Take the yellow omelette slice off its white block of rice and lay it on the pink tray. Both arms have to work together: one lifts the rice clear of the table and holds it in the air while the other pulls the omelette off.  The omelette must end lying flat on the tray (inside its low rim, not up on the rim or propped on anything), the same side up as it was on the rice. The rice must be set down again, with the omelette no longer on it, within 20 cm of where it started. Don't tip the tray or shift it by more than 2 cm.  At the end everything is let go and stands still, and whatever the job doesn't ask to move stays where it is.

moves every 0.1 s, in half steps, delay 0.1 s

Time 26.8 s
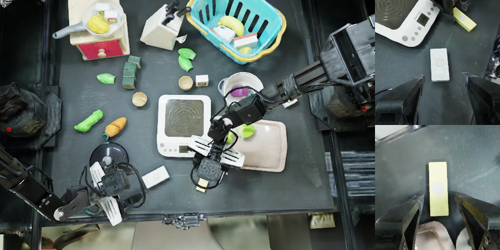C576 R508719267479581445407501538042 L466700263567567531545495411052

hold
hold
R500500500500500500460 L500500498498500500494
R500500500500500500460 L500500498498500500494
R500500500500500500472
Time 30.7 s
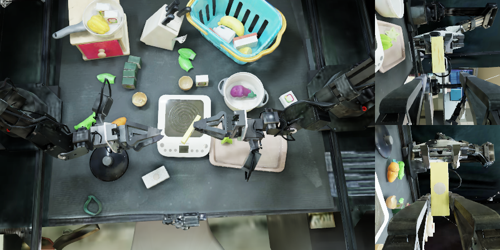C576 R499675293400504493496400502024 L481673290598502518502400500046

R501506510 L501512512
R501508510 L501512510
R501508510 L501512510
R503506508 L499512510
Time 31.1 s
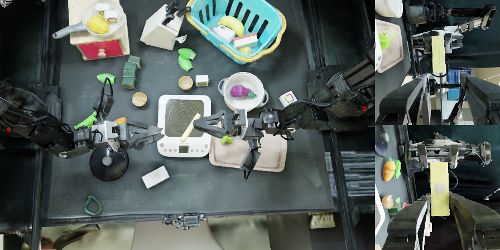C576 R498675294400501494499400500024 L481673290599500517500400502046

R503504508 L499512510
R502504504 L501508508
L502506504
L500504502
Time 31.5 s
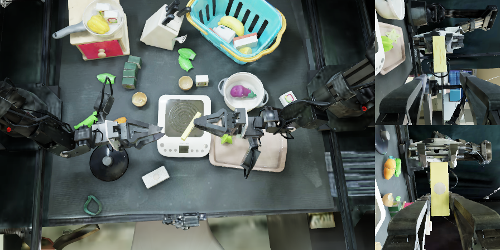C576 R499676295400501494499400500024 L481674291598501518501400501046

hold
hold
L522500502
L540502503498498502500
L538500501
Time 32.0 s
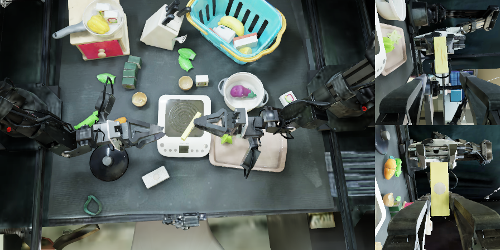C576 R499676295400501494499400500024 L483675292598502519502400500046

L536496499
L534496494
L534494496
L530496498
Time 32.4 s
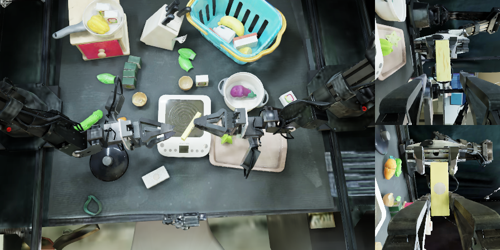C576 R499676295400501494499400500024 L489676293598503520503400502046

L526494498
L522494496
L520494495
L520494495
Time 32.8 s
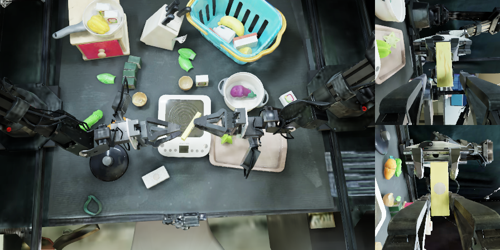C576 R499676295400501494499400500024 L492676293598503520503400502046

L522492496
L516490495
L510492495
L506492494
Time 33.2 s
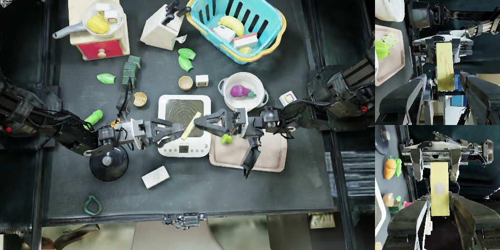C576 R499676295400501494499400500024 L495676293598503520503400502046

L506490494
L506490494
L506490494
L504494496
L502494498
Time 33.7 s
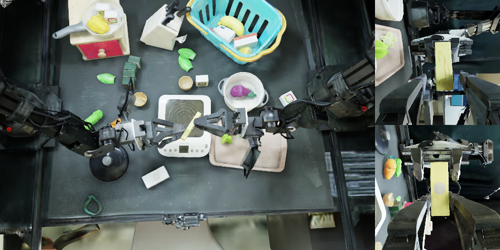C576 R499676295400501494499400500024 L495676292598503519502400502046

hold
hold
hold
L500498500500500500460
L502498498500500500460
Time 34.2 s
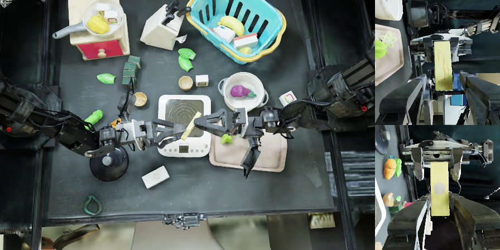C576 R499676295400501494499400500024 L495676292598502519502400501039

L502496498498500500468
L502498498500502500477
L502496498498500498477
L502498500498500498477
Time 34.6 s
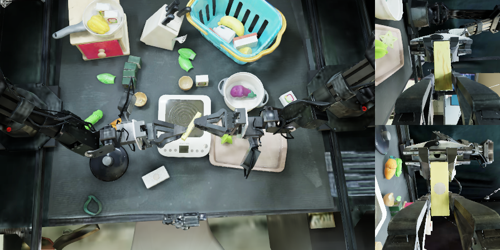C576 R499676295400501494499400500023 L496676292598503519503400501024

L502496500
L502496500
L502496500
L502496500
hold
R498498500500500500527
R498498500500500500527
R498496500500500500522
R500496498500500502505 L498504500
L498506502
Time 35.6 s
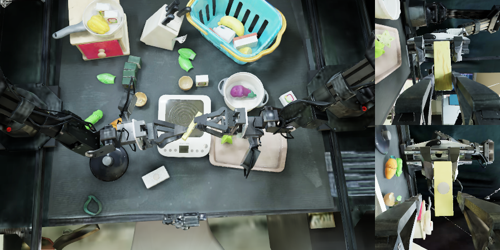C576 R499676295400501494499400500049 L496675292598501519501400502024

R500496498 L498504502
L498504502
R528490500496496500500 L498504502
R556482504492494499500 L498504502
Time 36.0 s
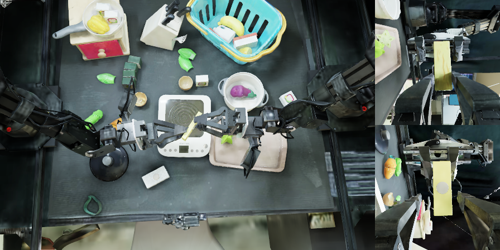C576 R499676296400501494499400500049 L496675292598501519501400502024

R564480505492494501500
R554478524484498501500 L498504500
R547476548476504502500 L498504500
R536478553478506500500
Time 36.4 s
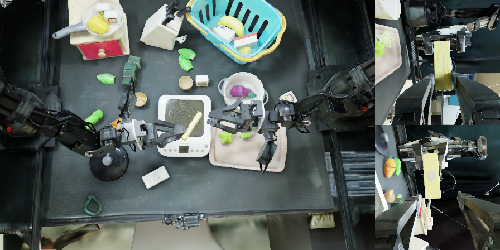C576 R507672297400500492500400506049 L496675292598501519501400502024

R519480564478510500500 L516506497509508509490
R507482573474514500500 L534508494515516515490
R501488564478514500500 L538502497515516515490
R499488568478514500500 L541494493515518513490
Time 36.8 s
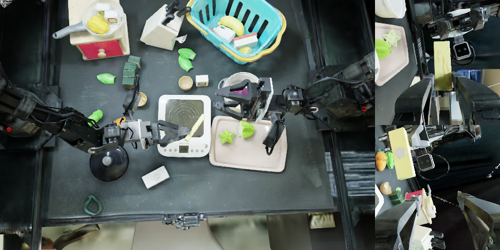C576 R511667310400497500503403523049 L499678292599508514509400497024

R499488570476512500500 L545490487519522513490
R499488564480512501500 L539488489515518509490
R499490566478512500500 L541486491517518509490
R499486568476512502500 L543488489519520511490
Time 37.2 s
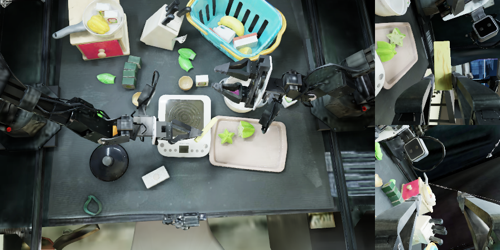C576 R510664321400496508507407536049 L505680291598517505518403486024

R497488564478512502500 L539490491517518511490
R495484566478514502500 L539492493517518511490
R491478568476514504500 L543496491519520513490
R492480562478512504500 L539496493517516511490
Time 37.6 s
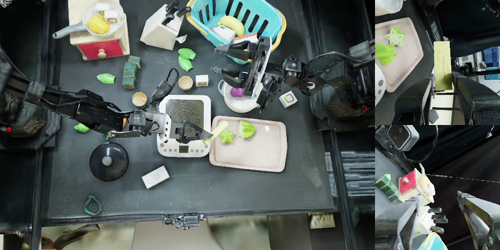C576 R510662331401496515511412547049 L510681290597525497524406475024

R493480568478512504500 L538498495519516511490
R491476572476512504500 L539500491521518514490
R493480566478512504500 L537496493519516511490
R493478568478512504500 L536498495519516513490
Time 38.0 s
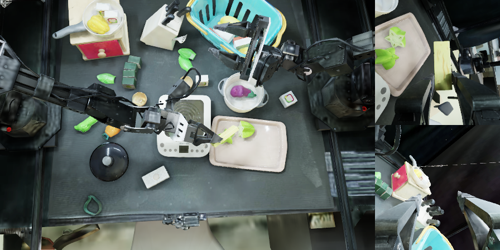C576 R509658345403497525518422560049 L516683289592537490531413461024

R491476570475512506500 L538498495521516514490
R491478568478512504500 L536496497519514511490
R495486542488508503500 L538498497523514514490
R495492514 L544500495527514516490
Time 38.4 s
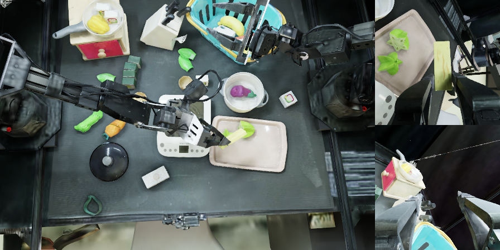C576 R508655356405498532525431568049 L522687288587548487535422448024

R496494500 L548504496533514518490
R496494500 L548504496535514521490
R496494500 L546504495537512519490
R496496498 L545504491537510517490
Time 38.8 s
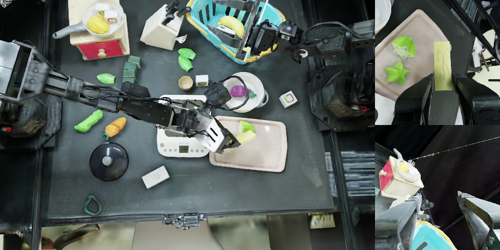C576 R508655357406498533525432569049 L528691288579561490541437434024

R498496500 L545504485537508515490
L543504481537508515490
L543504483539506513490
L543504485539504511490
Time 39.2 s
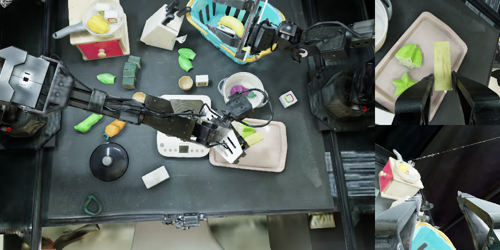C576 R508654357406498533526432569049 L535698288568573504545462419024

L543504485539502509490
L541502487536502507490
L531492488528502504490
L527484488520500499490
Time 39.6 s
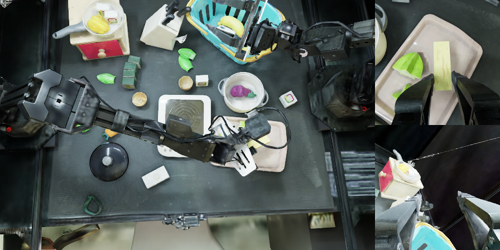C576 R508654357406498533526432569049 L540704287562577519547484413024

L525482488514500497490
L525482488512500495490
L523478488510500495490
L521476487508500495490
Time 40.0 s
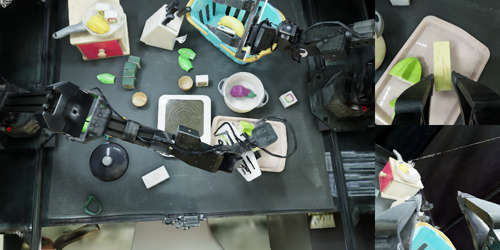C576 R508654357406498533526432569049 L543708287559576527548495412024

L519474485508500495490
L521474487508500495490
L517470485508502495490
L515466487504502494490
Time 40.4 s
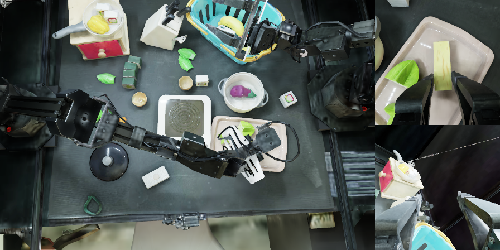C576 R508654357406498533526432569049 L546711287557575533549501413024

L511462487501502492490
L511460487501502492490
L509460487501502492490
L509462487499500492490
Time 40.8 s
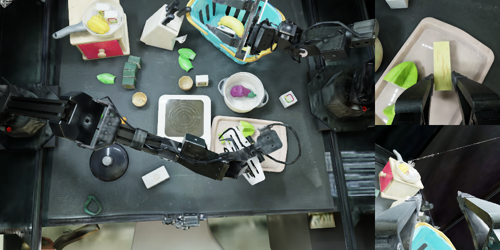C576 R508654357406498533526432569049 L546711287557575534548503412024

L509464487499500492490
L506470494
L504474498
L504478500
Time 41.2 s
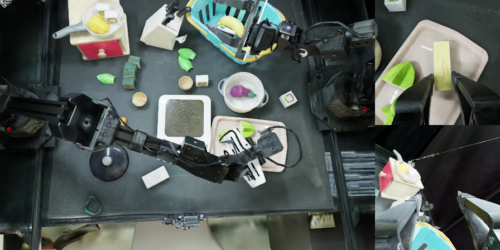C576 R508654357406498533526432569049 L547709286559574534548502412024

L504484500
L502492500
hold
hold
